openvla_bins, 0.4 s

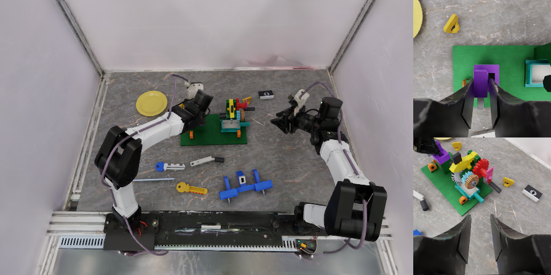R 255 -73 914, -71 -40 58, 66 -67 35, 32. L -43 -85 1024, 1 -31 95, 100 -3 -2, 21. Camera 962, -3 -48 -88

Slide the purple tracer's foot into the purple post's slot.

128 128 128 128 128 128 93 122 129 130 126 121 127 0
